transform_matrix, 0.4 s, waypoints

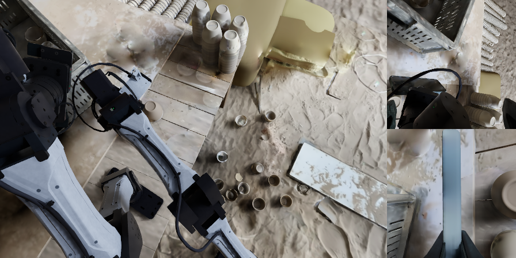R 216 358 117, 39 43 -82, 8 -90 -43, 12. L 117 371 361, 43 55 -71, 76 20 62, 96. Camera 48 13 785, 28 17 -94, 53 -85 0
right matrix: 0.917 0.081 0.391 0.216 -0.103 -0.898 0.427 0.358 0.386 -0.432 -0.815 0.117; gripper: 0.012
left matrix: -0.483 0.760 0.434 0.117 0.809 0.197 0.554 0.371 0.336 0.619 -0.710 0.361; gripper: 0.096

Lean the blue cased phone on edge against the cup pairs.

right matrix: 0.914 0.068 0.399 0.214 -0.076 -0.939 0.335 0.343 0.398 -0.336 -0.854 0.087; gripper: 0.000
left matrix: -0.483 0.760 0.435 0.116 0.809 0.196 0.555 0.372 0.337 0.620 -0.709 0.361
